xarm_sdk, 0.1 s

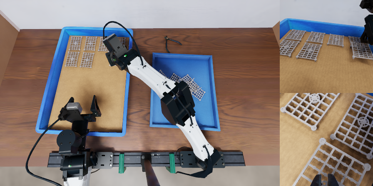R 508 156 126, 63 31 -71, 45 -89 0, 3. L 240 262 198, 100 3 -8, 4 -100 9, 92. Camera 55 28 794, 34 0 -94, 0 -100 0
right.set_servo_cartesian([507.9, 155.6, 126.2, 179.9, -44.7, 26.7])
right.set_gripper_position(27)
left.set_servo_cartesian([240.5, 261.6, 197.6, 129.5, -83.1, 52.4])
left.set_gripper_position(849)

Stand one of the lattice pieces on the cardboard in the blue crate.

right.set_servo_cartesian([507.6, 153.2, 106.2, 179.5, -43.3, 27.1])
right.set_gripper_position(0)
left.set_servo_cartesian([240.5, 261.6, 197.9, 129.3, -83.1, 52.6])
left.set_gripper_position(850)
